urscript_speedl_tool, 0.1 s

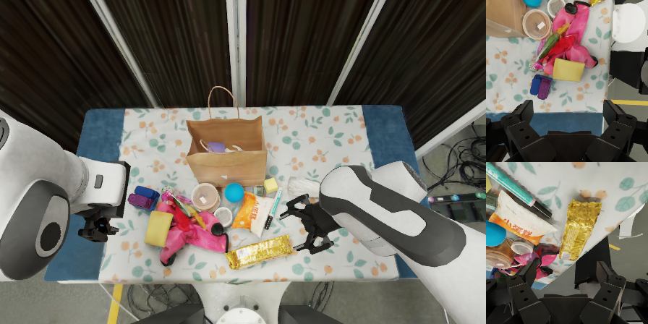R 105 752 110, -62 76 -20, 41 10 -91, 74. L -283 580 136, 1 100 2, 0 2 -100, 85. Camera 896, -2 92 38, 100 3 0

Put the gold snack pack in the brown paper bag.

speedl(in_tool([0.055, 0.056, 0.059, 0.09, -0.14, 0.34]), a=5) # right
rq_move(34) # right
speedl(in_tool([0.000, 0.000, 0.000, 0.00, 0.00, 0.00]), a=5) # left
rq_move(0) # left
